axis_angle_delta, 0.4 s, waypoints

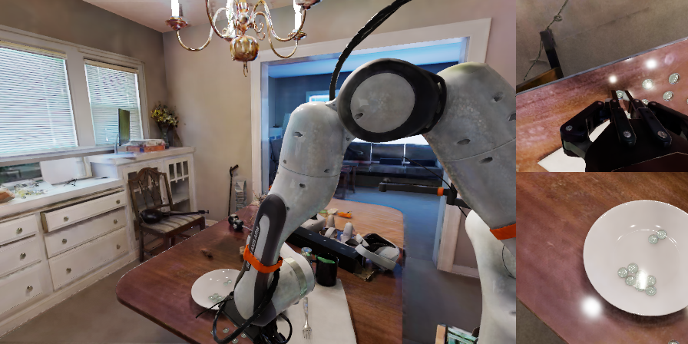R 455 69 16, -1 -1 -100, 98 -17 -1, 17. Camera 123 515 621, 61 -77 -20, -78 -62 0

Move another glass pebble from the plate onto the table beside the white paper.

position: 0.8 -0.2 -0.4; rotation: 0.61 -0.52 0.60 0.7; gripper: 0.0
